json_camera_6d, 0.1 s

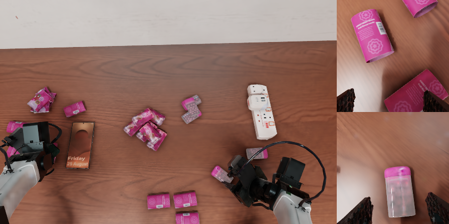R 189 199 854, -55 -10 83, 64 -69 34, 54. L -413 137 880, -48 6 88, 60 -71 38, 60. Camera 920, 0 -42 -91
{"right": {"position": [0.189, 0.199, 0.854], "rotation": [-0.542, -0.715, -0.441, 0.639, -0.692, 0.337], "gripper": 0.054}, "left": {"position": [-0.413, 0.137, 0.880], "rotation": [-0.642, -0.704, -0.305, 0.598, -0.708, 0.375], "gripper": 0.060}}

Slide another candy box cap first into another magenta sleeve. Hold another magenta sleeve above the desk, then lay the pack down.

{"right": {"position": [0.189, 0.199, 0.853], "rotation": [-0.542, -0.715, -0.442, 0.639, -0.692, 0.336], "gripper": 0.055}, "left": {"position": [-0.466, 0.118, 0.880], "rotation": [-0.747, -0.450, -0.489, 0.253, -0.873, 0.417], "gripper": 0.061}}
